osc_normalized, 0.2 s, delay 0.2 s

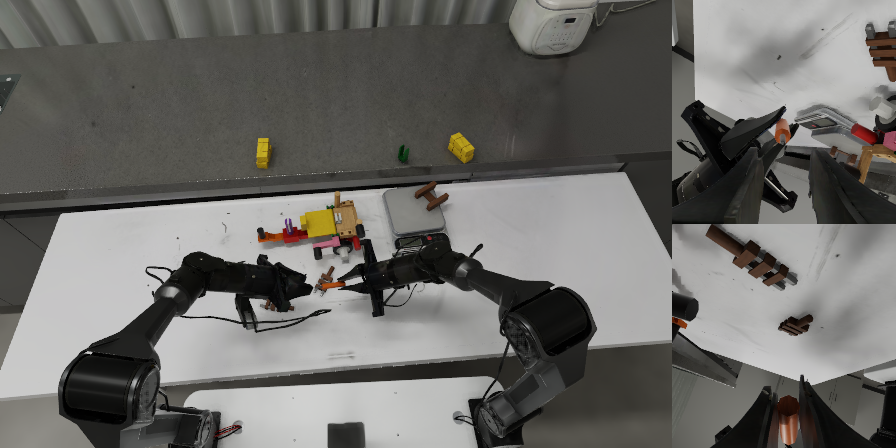R 265 -9 110, 10 82 -56, -93 -12 -34, 11. L 250 74 153, 11 -82 -57, 85 37 -37, 25. Camera -98 10 933, 53 -1 -85, -5 -100 -2

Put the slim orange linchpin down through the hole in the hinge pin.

[0.079, -0.043, 0.027, -0.014, -0.109, 0.017, 1.00, -0.003, -0.008, 0.002, -0.004, 0.000, -0.005, 0.47]
